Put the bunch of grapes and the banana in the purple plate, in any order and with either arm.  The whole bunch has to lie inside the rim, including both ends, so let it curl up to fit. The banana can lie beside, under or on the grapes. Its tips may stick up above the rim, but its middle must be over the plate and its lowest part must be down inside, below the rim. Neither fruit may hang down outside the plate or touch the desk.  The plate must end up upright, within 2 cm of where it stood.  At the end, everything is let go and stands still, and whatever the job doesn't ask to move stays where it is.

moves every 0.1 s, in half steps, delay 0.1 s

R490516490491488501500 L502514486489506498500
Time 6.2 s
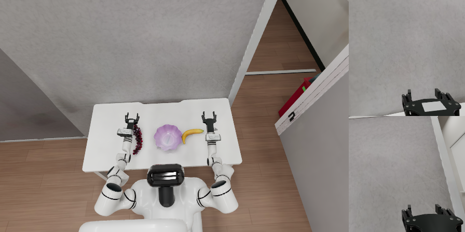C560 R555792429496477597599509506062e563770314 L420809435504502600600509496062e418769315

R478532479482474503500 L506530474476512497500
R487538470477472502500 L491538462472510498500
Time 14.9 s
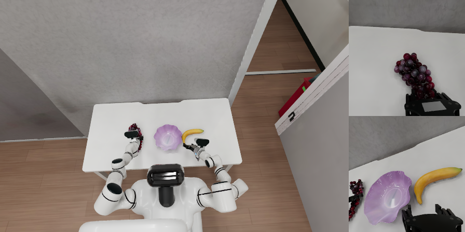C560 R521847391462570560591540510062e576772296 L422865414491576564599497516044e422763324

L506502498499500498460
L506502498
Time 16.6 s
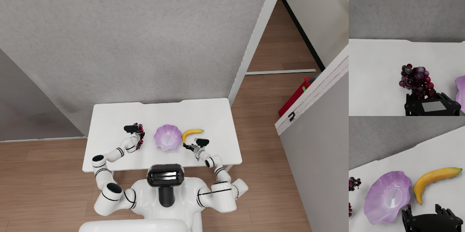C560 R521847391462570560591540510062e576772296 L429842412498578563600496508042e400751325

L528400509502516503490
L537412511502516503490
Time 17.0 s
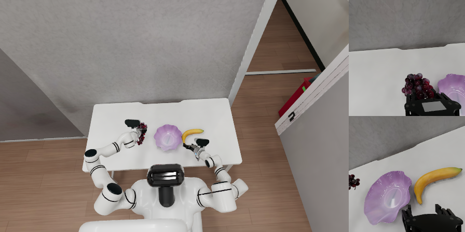C560 R521847391462570560591540510062e576772296 L436824412505578562600497496041e395739328

L549476505501522502490
L552482508500522500490
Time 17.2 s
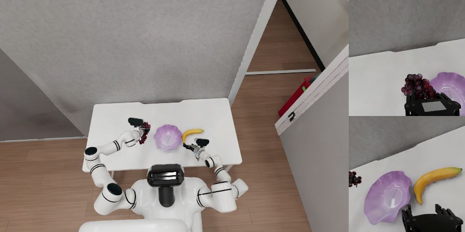C560 R521847391462570560591540510062e576772296 L444820412511579561599499484041e396736330

L563492503500526503490
L565490506501522502490
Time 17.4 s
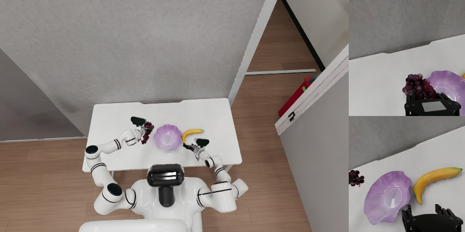C560 R521847391462570560591540510062e576772296 L449820412515579559597499476041e397734332

L571492504500524500490
L576494503500526500490
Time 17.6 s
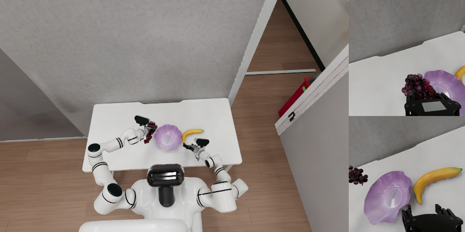C560 R521847391462570560591540510062e576772296 L455820411520580557595500467041e400733334

L569492505502522499490
L570492502500524500490
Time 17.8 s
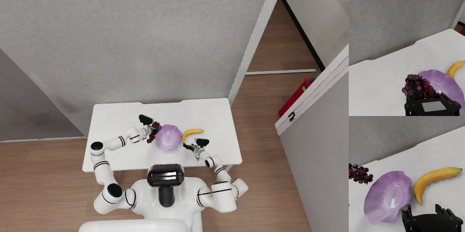C560 R521847391462570560591540510062e576772296 L463819411525580555591500459041e403732336

L574494502498526501490
L572492506502522499490
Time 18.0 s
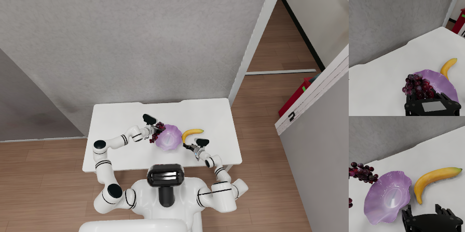C560 R521847391462570560591540510062e576772296 L469820411529581551587500451041e407731338

L567506505502520499490
L556520500500518500490
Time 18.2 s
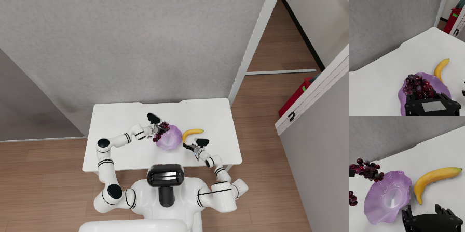C560 R521847391462570560591540510062e576772296 L476820411533581549583500444041e411731340

L549520500499512498490
L534522500
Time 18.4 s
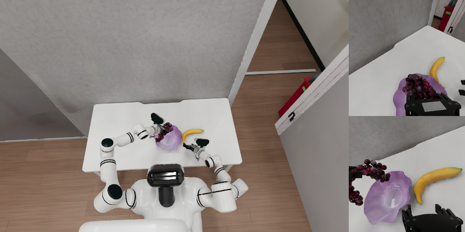C560 R521847391462570560591540510062e576772296 L481822411536581546579500439041e414733341

L521524502
L516524501
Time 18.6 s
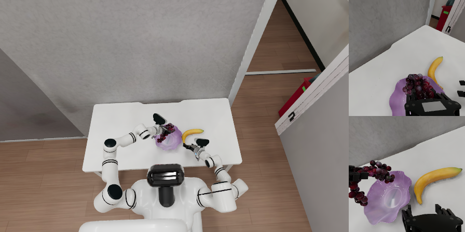C560 R521847391462570560591540510062e576772296 L484824411537581546578499438041e417734341

L513520501
L510516500
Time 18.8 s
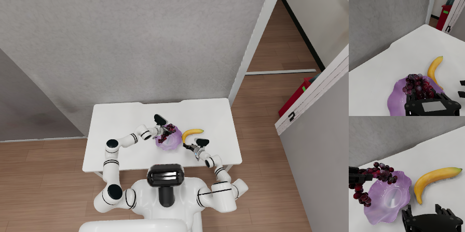C560 R521847391462570560591540510062e576772296 L485827411537581546578499438041e419736341

L507514503
L507514503
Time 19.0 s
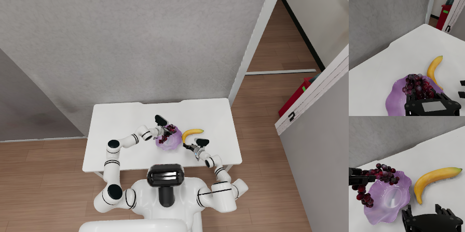C560 R521847391462570560591540510062e576772296 L486828411537581546578499438041e420737341

L506514501
L507512500
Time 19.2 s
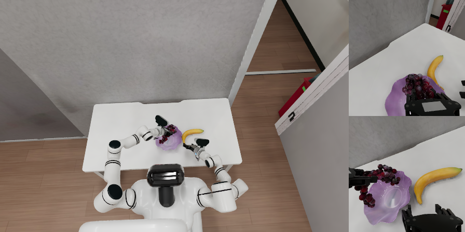C560 R521847391462570560591540510062e576772296 L487830411537581546578500438041e421738340

L504508502
hold
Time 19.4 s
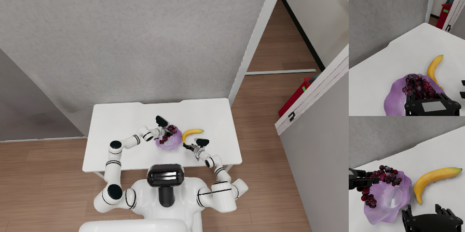C560 R521847391462570560591540510062e576772296 L487831411537581546578500438040e422740340

hold
hold
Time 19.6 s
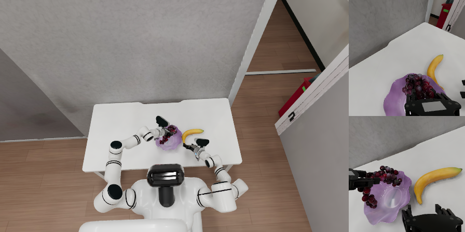C560 R521847391462570560591540510062e576772296 L487832411537581546578500438040e422740340

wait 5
L503522500503500500490
L508544501503500498490
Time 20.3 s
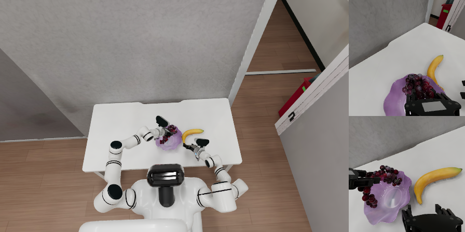C560 R521847391462570560591540510062e576772296 L488832411537580546578500438040e423741340

L509550489509504506490
L509544482515506514490
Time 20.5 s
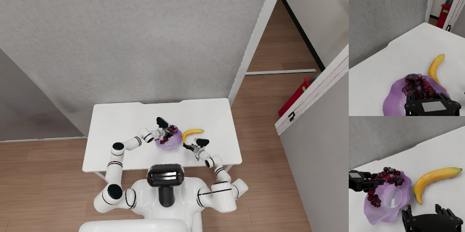C560 R521847391462570560591540510062e576772296 L487837412536580549578502438040e425744339

L518534473521516520490
L516532467520516522490
